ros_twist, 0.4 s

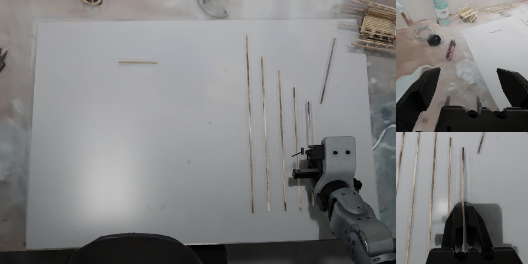R 227 -294 20, 62 5 -78, 5 -100 -2, 2. L 156 281 181, 77 -30 -57, -34 -94 3, 82. Camera 143 13 848, 14 -12 -98, 2 -99 12

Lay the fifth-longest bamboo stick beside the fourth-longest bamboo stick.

right_twist: {linear: {x: -0.001, y: 0.002, z: 0.001}, angular: {x: 0.01, y: 0.00, z: 0.00}}
right_gripper: {position: 0.000}
left_twist: {linear: {x: 0.000, y: 0.000, z: 0.000}, angular: {x: 0.00, y: 0.00, z: 0.00}}
left_gripper: {position: 0.082}
